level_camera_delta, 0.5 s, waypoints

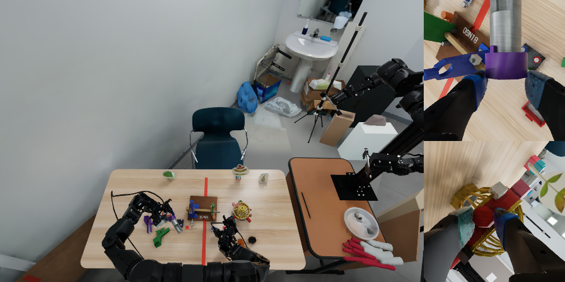R 112 1220 397, 27 50 82, -42 -71 57, 16. L -225 1102 370, 60 80 -10, -73 49 -48, 35. Camera 1273, -1 78 62, 100 1 0

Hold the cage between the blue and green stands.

R484439480462518523484 L500500500500500500465
